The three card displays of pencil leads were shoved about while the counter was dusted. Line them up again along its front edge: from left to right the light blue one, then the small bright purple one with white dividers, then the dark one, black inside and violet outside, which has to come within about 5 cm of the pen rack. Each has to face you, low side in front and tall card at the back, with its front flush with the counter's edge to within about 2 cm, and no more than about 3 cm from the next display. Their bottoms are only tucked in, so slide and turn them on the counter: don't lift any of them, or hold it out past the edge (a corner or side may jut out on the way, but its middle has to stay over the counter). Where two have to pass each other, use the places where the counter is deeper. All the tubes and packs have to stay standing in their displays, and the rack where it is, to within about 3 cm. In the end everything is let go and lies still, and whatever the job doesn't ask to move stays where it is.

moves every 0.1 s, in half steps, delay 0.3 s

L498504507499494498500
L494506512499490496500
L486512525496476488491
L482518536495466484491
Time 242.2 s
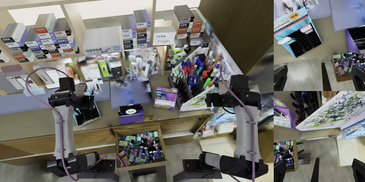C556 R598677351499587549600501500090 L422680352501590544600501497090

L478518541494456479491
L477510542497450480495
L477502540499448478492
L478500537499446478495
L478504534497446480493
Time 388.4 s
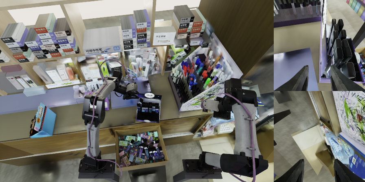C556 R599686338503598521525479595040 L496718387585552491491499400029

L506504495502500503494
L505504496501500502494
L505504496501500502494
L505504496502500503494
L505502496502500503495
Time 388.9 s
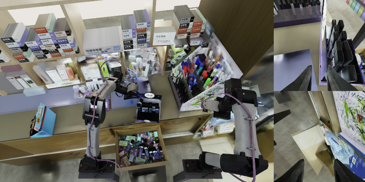C556 R599686338503598521525479595040 L497719387585552491490499400019

L503500498502500503495
L498496501502498503495
L497494502504498502495
L497494502503498500495
L497492502
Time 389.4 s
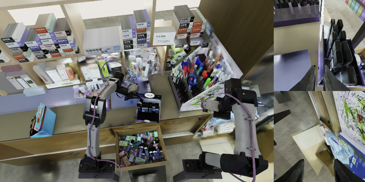C556 R599686338503598521525479595040 L498720386585552490490498401008

L498494501
L498494501
L500494500
L500494500500500500507
L500494500
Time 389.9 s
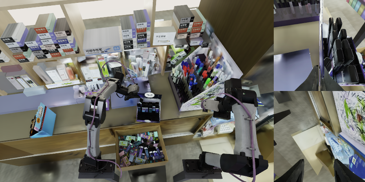C556 R599686338503598521525479595040 L498720386585553491490499400002

L500494500
L500494500
L500494500
L500494500
L500496500
L502496499
L502496499
L502496499
L500496500
hold
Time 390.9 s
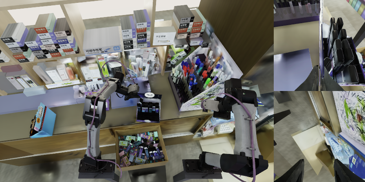C556 R599686338503598521525479595040 L498720386584553491490499400002

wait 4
L505496504500498497500
L508496507502496496500
L515496506502494496500
L518496507502492493500
L516498505502492493500
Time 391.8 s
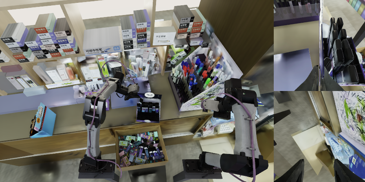C556 R599686338503598521525479595040 L498720386584553491491498400002

L521498504504494495500
L525498504502494496500
L525498504502494496500
L524498502502494496500
L524498502504494495500
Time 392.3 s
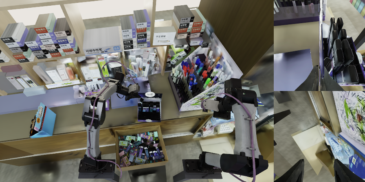C556 R599686338503598521525479595040 L499720387585553495495498400002

L522498503504494495500
L524498505504494495500
L526498505504494495500
L524498505505496496500
L524498505505496496500
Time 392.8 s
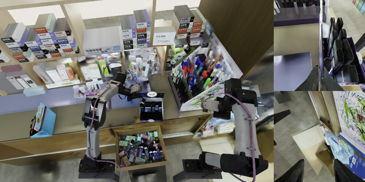C556 R599686338503598521525479595040 L502720386585553497498497400002

L525498506505494496500
L524500505505494496500
L525500506505494496500
L525500506505494496500
L523500508505494496500
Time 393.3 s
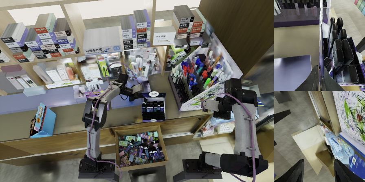C556 R599686338503598521525479595040 L505720386585553499501497400002

L525500506505494496500
L526500508506494495500
L523500508506496495500
L524500509506496495500
L524500509508494497500
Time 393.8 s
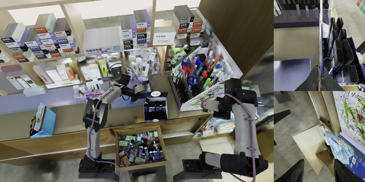C556 R599686338503598521525479595040 L509720386585553501504496400002

L524500509508494497500
L524500509508494497500
L526500511508494497500
L523500510506496495500
L526500511506496495500
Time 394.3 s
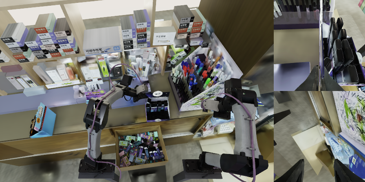C556 R599686338503598521525479595040 L512720385585553503506496400002

L526502511506496495500
L526502511508496497500
L527502512508496497500
L526502515508496497500
L525502516506496495500
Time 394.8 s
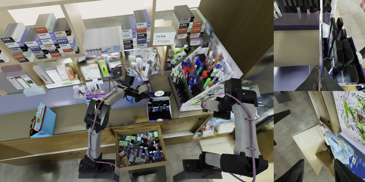C556 R599686338503598521525479595040 L515720385584554504508496400002

L528504517506494495500
L530504520509494496500
L530504520509496496500
L531504522509496496500
L530504523509496496500
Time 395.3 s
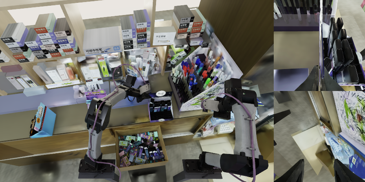C556 R599686338503598521525479595040 L517719385584554505509495401002

L529506526509496496500
L532506526509496496500
L533508528509496496500
L533508528509498496500
L535508526509498496500
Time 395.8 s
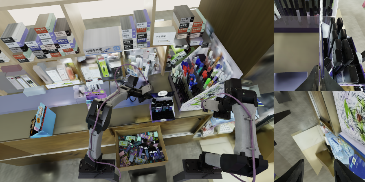C556 R599686338503598521525479595040 L520719385583555506511495401002

L534508525509498496500
L528510524509498496500
L522510523509498496500
L518510524508498494500
L516510525508498494500
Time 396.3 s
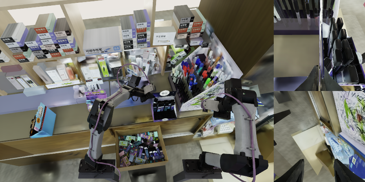C556 R599686338503598521525479595040 L523719385583556507511496401002

L516510525508498494500
L516510525508498494500
L515510524508498494500
L510508517508500497500
L507504512506500498500
L503502508
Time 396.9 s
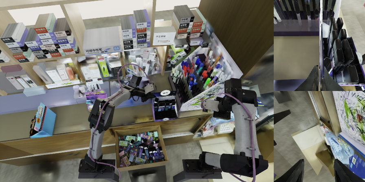C556 R599686338503598521525479595040 L524719386583555508511497401002

L501502504
hold
hold
hold
L500500500
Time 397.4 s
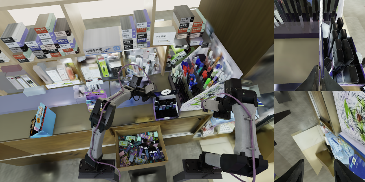C556 R599686338503598521525479595040 L526720388584553509511499401002

L500500497504500502500
hold
L499502496506500501500
L498502494504500502527
L498502494503500500527
L494506492500500503516
L492510489
L490512487496500505500
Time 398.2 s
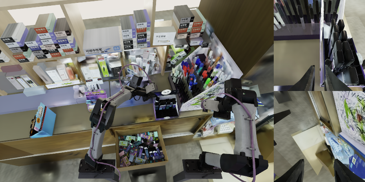C556 R599686338503598521525479595040 L527719389585552511511502401020

L490510487
L485502486
L479490488498500504500
L462476489498500504500
L447466490499500506500
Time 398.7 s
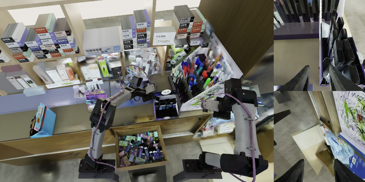C556 R599686338503598521525479595040 L526721388584553510511502401028

L427466490498500511505
L417468490496500515505
L410474487497502520505
L408476484497504522500
L412474489497502522500
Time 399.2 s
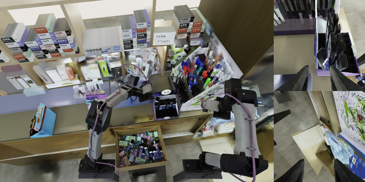C556 R599686338503598521525479595040 L519717386582556510511502401031

L410470493500502523500
L406468495501502524500
L405470494500502527500
L402472496502500529500
L401476494501500532500
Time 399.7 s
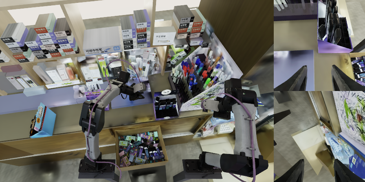C556 R599686338503598521525479595040 L502713385574566509510502401034

L401478494500500533500
L399478496500500533506
L398482497498500534506
L398488494497500532500
L396492495495500534500
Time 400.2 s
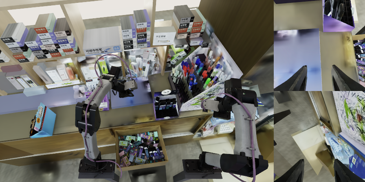C556 R599686338503598521525479595040 L485708386562577512510507401035

L398500497494500535500
L399504498492500536500
L399512498490500537500
L396522498488500537500
L398524497486498535500
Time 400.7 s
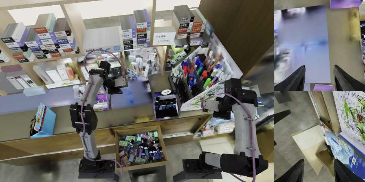C556 R599686338503598521525479595040 L466702389547587517510514402039

L397522500488498534500
L396520501490498533500
L398520501490498533500
L398520501488498531500
L398522501488500531500
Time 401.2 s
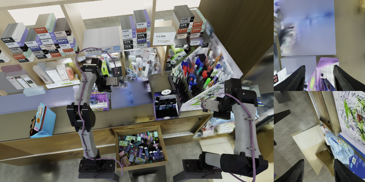C556 R599686338503598521525479595040 L448701391528594519508517402039

L401522502489500528500
L399524498488500527500
L402522499488498524500
L409522498488498521500
L435522496489500516500
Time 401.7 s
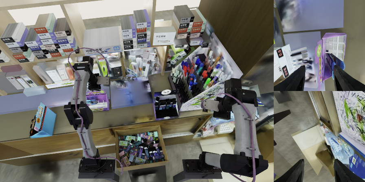C556 R599686338503598521525479595040 L430700394510597520506520402039

L445524494488500511500
L452524496487500510500
L450524497489498508500
L455524496489496506500
L461524492489498506500
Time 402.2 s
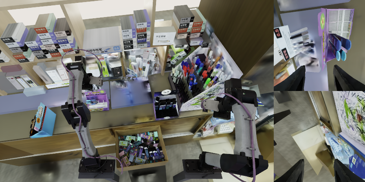C556 R599686338503598521525479595040 L416701395499598520504520402039

L472522493490498503500
L475522496490498503500
L475522496491496502500
L472524496490496500500
L471524494490494500500
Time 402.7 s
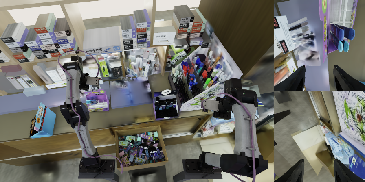C556 R599686338503598521525479595040 L410701395495598520504520402039

L475524494490496500500
L482524493490496500500
L490522493490498500500
L491522494490498500500
L492522493490498500500
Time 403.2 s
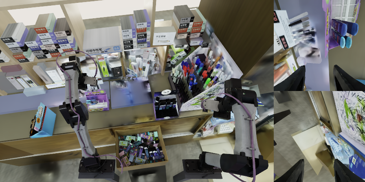C556 R599686338503598521525479595040 L407701396494598520505521402039

L492522493490498500500
L492520493490498500500
L494514495492498499500
L496504495
L499498496
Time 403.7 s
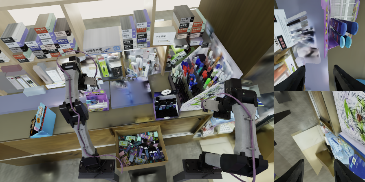C556 R599686338503598521525479595040 L406703396494598518505519402039

L502498496
hold
hold
hold
L500504500
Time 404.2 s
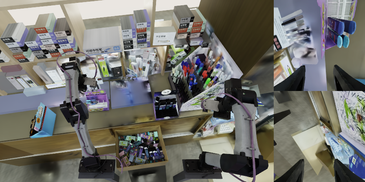C556 R599686338503598521525479595040 L406704395494599515506515401039

L500512500497500500500
L502532499493498498500
L500550497488498497500
L500564497484498495500
L498568501484498495500
L500552503488498497500
L500544500490498497495
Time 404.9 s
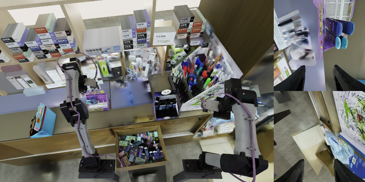C556 R599686338503598521525479595040 L406707394495599512506512401039

L500538500490498497495
L499538498490498497500
L500540500490498497500
L499534498493498498500
L499524498
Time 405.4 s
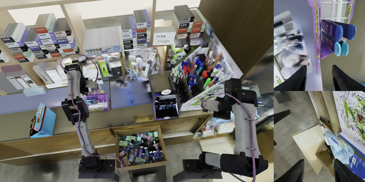C556 R599686338503598521525479595040 L406715394496600505506505400035

L500526497494498499495
L500526500494498499495
L500528500493498498495
L500526500493498498495
L500520500496498498495
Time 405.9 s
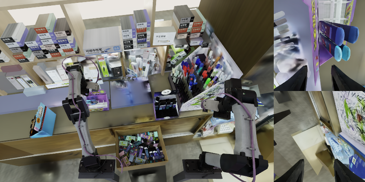C556 R599686338503598521525479595040 L406719394497600502506502400032

L500510500499498498495
L500504500500498500495
L500504500500498500495
L500504500500498500495
L500504500500498500495
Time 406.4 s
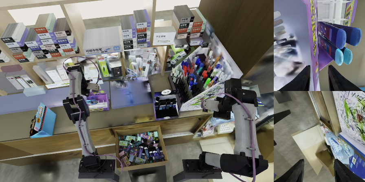C556 R599686338503598521525479595040 L406722394498600499506499400024

L500504497499498498495
L500502497499500498495
L502500499500500500495
L502500499500500500495
L502500499500500500495
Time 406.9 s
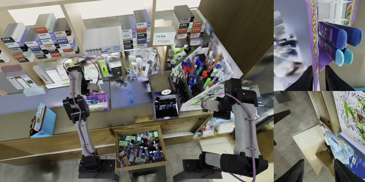C556 R599686338503598521525479595040 L406722394498600499507499400015

L501496502500500500495
L500496500500500500495
L500496497
L500496497
L500496497
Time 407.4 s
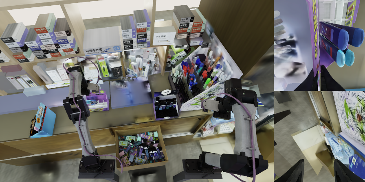C556 R599686338503598521525479595040 L406723394498600499507499400003

L500496497
L502496499500500500508
hold
hold
hold
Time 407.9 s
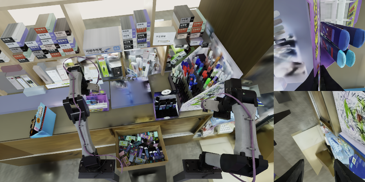C556 R599686338503598521525479595040 L406722394498600499507499400002

L501496502
L502492503498500501500
L501492502500500503500
L500498497
L499506486498502501500
L497506480
L497500480
L500500500500500500500
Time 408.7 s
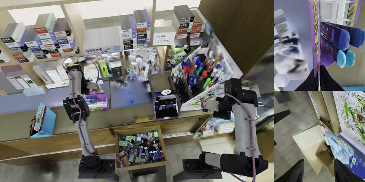C556 R599686338503598521525479595040 L405721394497600499507499400002

L500500500
hold
L500504497
L502506496
L500506497
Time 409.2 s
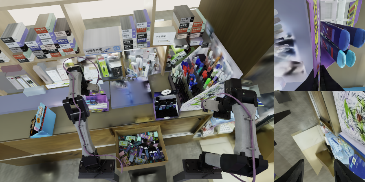C556 R599686338503598521525479595040 L405722393497600498507498400002

L500506497
L500506497
L500504497
L500504497
L499502498
L497500500500500497500
L496500498502502499500
L495498496504502499500
L492498483
L490496473506504498500
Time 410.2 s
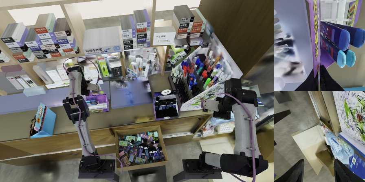C556 R599686338503598521525479595040 L405722393497600497507498400002

L488498457505504496500
L487498442501504494500
L490498433496504495500
L495498434496506495500
L509496438498506497500
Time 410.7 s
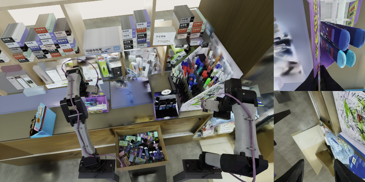C556 R599686338503598521525479595040 L404723389498600501506501400002

L519496438
L528496444
L532496453
L531494464
L528494477
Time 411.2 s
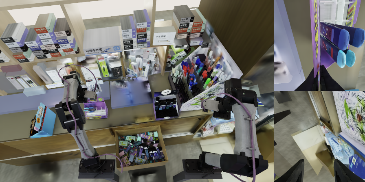C556 R599686338503598521525479595040 L405723378500600500505500400002

L528494481
L530494483
L531494482
L531492482498502497500
L530492483
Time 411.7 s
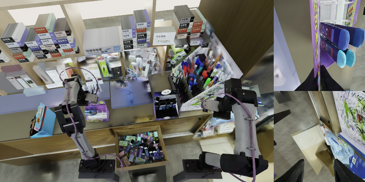C556 R599686338503598521525479595040 L407723373500600499505499400002

L531492482
L528492481
L525492484
L520492487
L516492488
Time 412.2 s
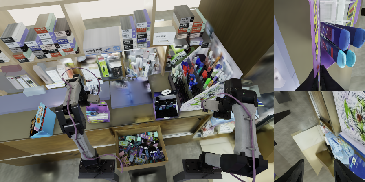C556 R599686338503598521525479595040 L410723372499600499504499400002

L514492489
L510492493
L505492496
L503492500
L500494503
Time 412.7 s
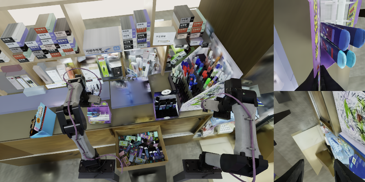C556 R599686338503598521525479595040 L412723371500600498503498400002

L498494507
L496494508
L496496508
L496498508
L496498508
